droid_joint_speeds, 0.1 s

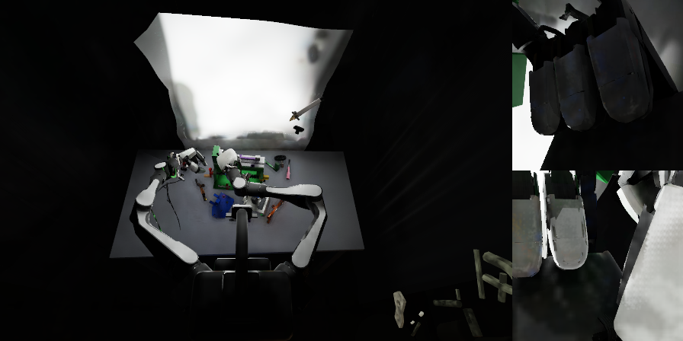R joints -14 -95 65 -91 -53 7, 495 67 178, 14 31 -94, -91 -33 -25, 59, tips 38 116 71, 42 31 78, 26 76 4, 40 74 -8, 53 73 -26. L joints 36 -74 112 60 -26 -56, 549 210 105, -10 -98 -18, 97 -5 -24, 27, tips 37 -100 70, 36 -47 72, 20 -73 12, 33 -72 -2, 47 -71 -16. Camera -172 -18 1301, 51 -3 -86, -1 -100 2

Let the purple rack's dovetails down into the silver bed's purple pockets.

[0.04, 0.34, -0.03, -0.20, 0.75, -0.41, 0.51, 0.002, -0.012, -0.001, 0.001, 0.012, -0.002, 0.000, 0.000, 0.000, 0.000, 0.000, 0.000, 0.000, 0.000, 0.000, 0.00, 0.00, 0.00, 0.00, 0.00, 0.00, 0.64, 0.000, 0.000, 0.000, 0.000, 0.000, 0.000, 0.000, 0.000, 0.000, 0.000, 0.000, 0.000, 0.000, 0.000, 0.000]
